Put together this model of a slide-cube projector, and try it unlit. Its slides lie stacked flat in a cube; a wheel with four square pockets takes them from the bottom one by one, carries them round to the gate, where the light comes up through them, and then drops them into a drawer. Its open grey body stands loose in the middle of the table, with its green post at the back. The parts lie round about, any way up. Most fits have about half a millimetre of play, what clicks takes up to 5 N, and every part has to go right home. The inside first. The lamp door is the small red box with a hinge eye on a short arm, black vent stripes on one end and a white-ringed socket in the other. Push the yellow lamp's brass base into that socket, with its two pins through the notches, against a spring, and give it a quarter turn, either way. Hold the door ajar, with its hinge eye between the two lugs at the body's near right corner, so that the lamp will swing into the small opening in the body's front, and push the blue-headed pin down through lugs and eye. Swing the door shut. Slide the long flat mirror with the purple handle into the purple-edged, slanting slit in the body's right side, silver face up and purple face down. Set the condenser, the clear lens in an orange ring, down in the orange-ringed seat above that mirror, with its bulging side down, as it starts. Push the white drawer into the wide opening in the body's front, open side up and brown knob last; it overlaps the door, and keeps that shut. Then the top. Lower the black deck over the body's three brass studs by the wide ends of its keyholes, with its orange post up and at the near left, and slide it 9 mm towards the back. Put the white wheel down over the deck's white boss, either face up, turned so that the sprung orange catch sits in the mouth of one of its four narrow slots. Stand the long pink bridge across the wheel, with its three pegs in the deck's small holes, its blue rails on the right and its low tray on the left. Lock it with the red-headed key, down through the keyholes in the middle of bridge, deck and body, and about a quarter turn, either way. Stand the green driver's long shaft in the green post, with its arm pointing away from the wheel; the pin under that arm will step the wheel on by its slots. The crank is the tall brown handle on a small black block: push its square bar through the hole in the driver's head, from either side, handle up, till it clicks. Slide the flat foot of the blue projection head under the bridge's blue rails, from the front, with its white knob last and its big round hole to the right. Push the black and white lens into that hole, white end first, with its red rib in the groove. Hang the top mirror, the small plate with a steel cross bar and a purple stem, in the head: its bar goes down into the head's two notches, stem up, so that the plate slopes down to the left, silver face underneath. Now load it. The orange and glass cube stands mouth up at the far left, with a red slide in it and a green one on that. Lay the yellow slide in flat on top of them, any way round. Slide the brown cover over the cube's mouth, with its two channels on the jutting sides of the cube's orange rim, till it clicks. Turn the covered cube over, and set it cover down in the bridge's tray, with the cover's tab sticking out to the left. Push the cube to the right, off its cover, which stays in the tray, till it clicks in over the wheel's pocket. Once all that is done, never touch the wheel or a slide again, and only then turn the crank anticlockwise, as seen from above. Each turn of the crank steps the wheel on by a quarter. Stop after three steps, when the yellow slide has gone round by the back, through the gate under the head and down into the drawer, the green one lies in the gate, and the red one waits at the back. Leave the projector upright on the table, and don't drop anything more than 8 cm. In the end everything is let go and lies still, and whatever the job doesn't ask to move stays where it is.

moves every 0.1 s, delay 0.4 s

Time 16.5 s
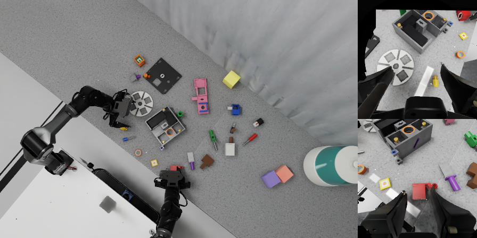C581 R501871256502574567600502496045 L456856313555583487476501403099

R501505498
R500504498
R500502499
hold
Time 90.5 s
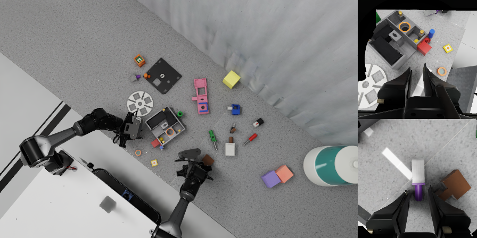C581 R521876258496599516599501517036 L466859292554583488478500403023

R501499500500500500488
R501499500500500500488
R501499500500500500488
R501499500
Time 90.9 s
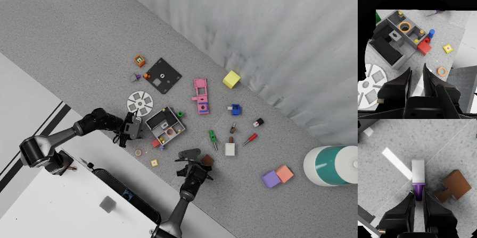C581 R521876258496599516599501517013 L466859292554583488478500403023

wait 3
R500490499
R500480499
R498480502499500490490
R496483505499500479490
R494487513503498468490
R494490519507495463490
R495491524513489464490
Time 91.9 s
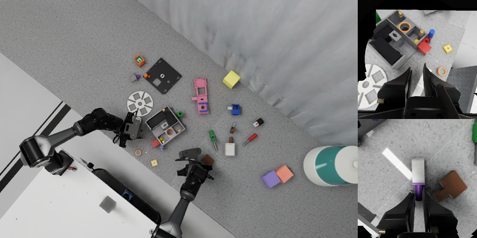C581 R521873258497599516599501517014 L466859292554583488478500403023

R496489527517483465490
R496487530521476471490
R493486532522470475490
R491488530519468482490
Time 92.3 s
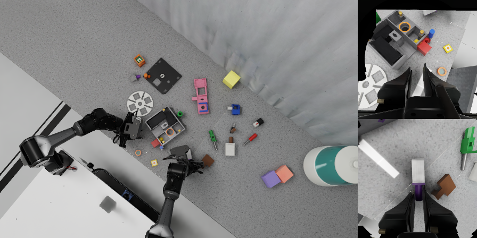C581 R518871262530594518591466523014 L466859292554583488478500403023

R487490527516468486490
R488498520511475491490
R490506513507483495490
R494505508504491497490
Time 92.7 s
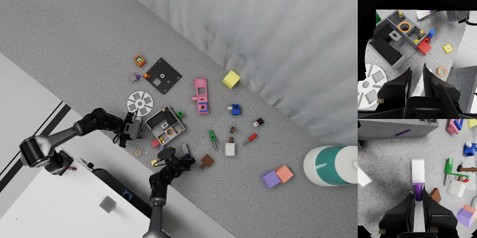C581 R517869270544577546571439535013 L466859292554583488478500403023

R497501505502495498490
R499499503501497498490
R500499502
R500499502
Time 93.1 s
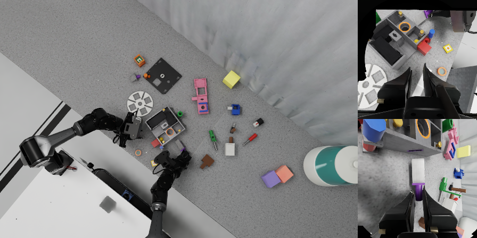C581 R513871275537570561559431543013 L466859292554583488478500403023

R500499502
hold
hold
hold
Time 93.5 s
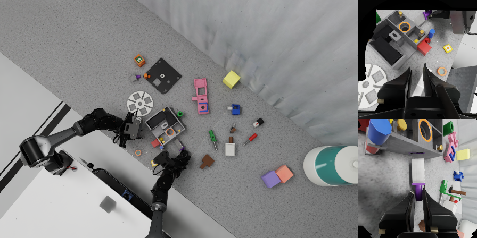C581 R513871275537569562558431543014 L466859292554583488478500403023

hold
hold
R499501500
R498503501500501501490
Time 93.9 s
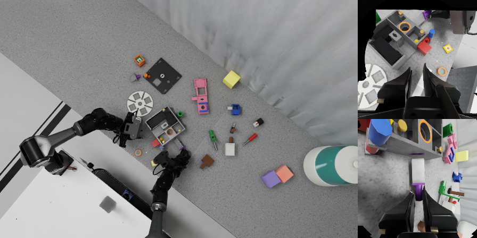C581 R513871276537569563557430543014 L466859292554583488478500403023

R497503502
R497503503
R497500503
R497498503
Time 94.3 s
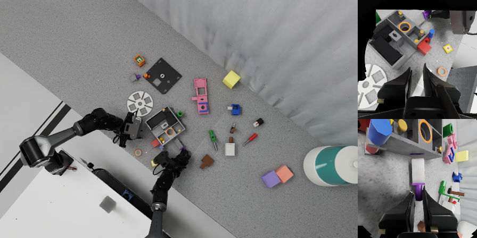C581 R513871276537569562557430543014 L466859292554583488478500403023

R498497503
R498497503
R499497503
R499496503
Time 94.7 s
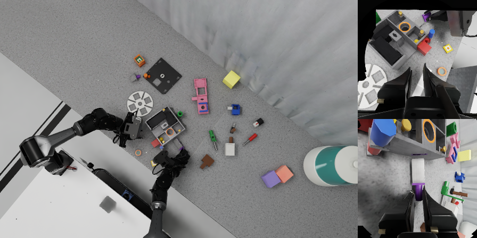C581 R512872276536570562558431544014 L466859292554583488478500403023

R500496503
R500497502
hold
hold
hold
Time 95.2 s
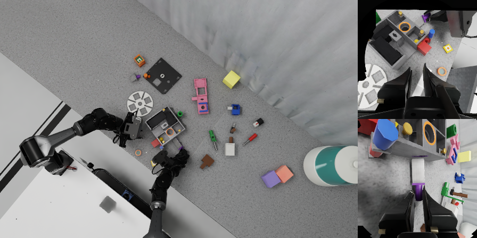C581 R512872277536569563558431543014 L466859292554583488478500403023

hold
hold
hold
hold
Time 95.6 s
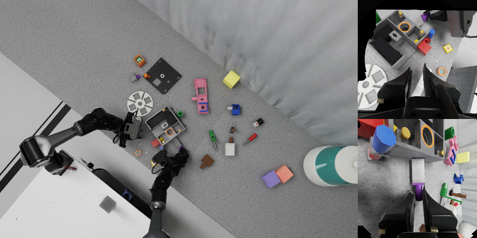C581 R512872277536569563557431543014 L466859292554583488478500403023

R500500501
R499500502
R498499502
R498499502
R499500501
R500501501
R500500501
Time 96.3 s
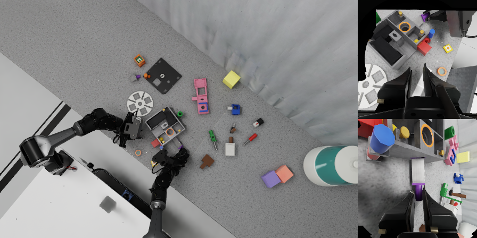C581 R512871277536569562557430543014 L466859292554583488478500403023

R500499502
R499499502
hold
R498500501
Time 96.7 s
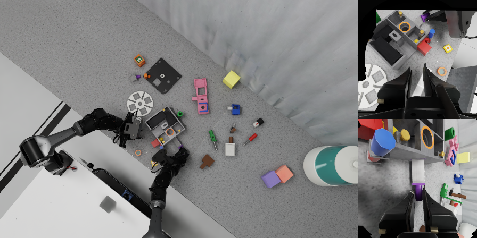C581 R511872278537569562557431543014 L466859292554583488478500403023

R498500502
R498500503
R497500504
R498500502
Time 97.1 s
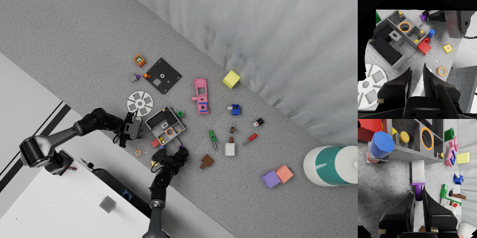C581 R511871278537569562557431544014 L466859292554583488478500403023

hold
hold
hold
R496500505
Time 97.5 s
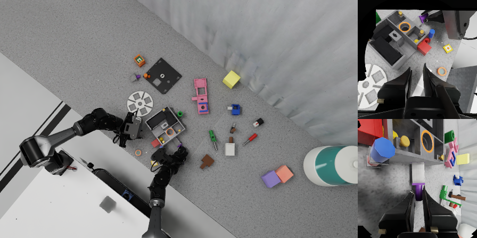C581 R510871279537569562557430544014 L466859292554583488478500403023

R492500510
R491500513
R491499512
R493500509
R495499507
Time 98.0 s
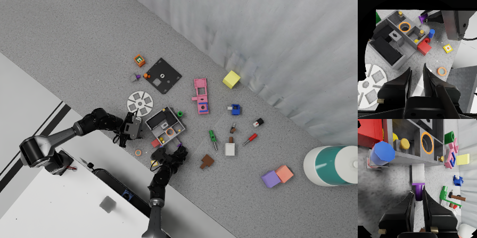C581 R510871281537569562557430544014 L466859292554583488478500403023

R495499506
R495499507
R496499505
R497499505
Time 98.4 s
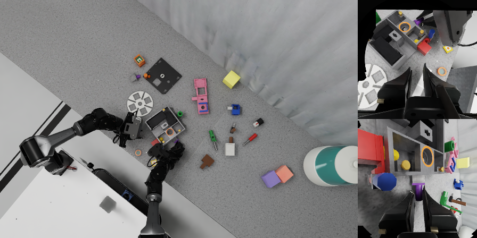C581 R507872284537569562558431543014 L466859292554583488478500403023

R497499504
R497499504
R498499503
R498499502
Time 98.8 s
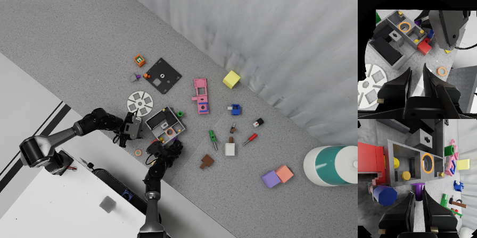C581 R505872286537569562558431543014 L466859292554583488478500403023

R498499502
R498499502
R499499502
R499499502
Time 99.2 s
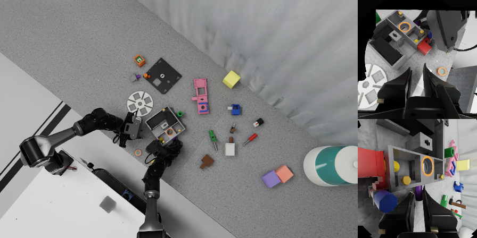C581 R505872287537569562558431543014 L466859292554583488478500403023

R499499502
R499499502
hold
R500499501500500500514
R501499500500500500511
R501499499500500500508
R501499498
R501499498
R501499498
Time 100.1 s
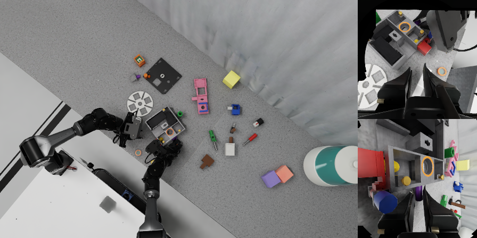C581 R505872287537569562557430543024 L466859292554583488478500403023

R501499498
R501499498
R501499498
R501499498
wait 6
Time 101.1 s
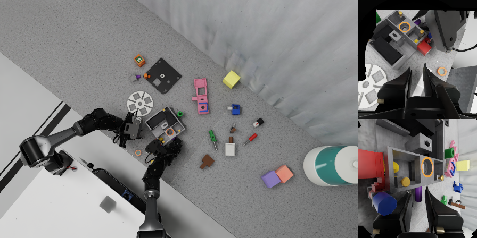C581 R505871287537569562557430543024 L466859292554583488478500403023

hold
R497494494 L500500500500500500522
R493488489 L500500500500500500522
R495482481499506504500 L500500500500500500511
R498480475498512507500
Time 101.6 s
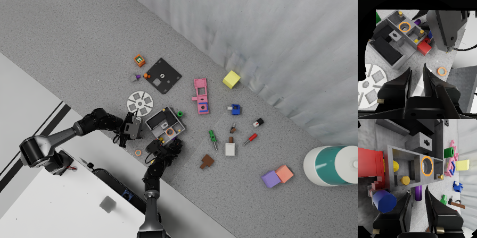C581 R505871287537569562557430543024 L466859292554583488478500403023

R503485471495519515500
R507488472494524522500
R508492473496524528500 L499502493499497503500
R508493473498522531500 L497504486498494507500
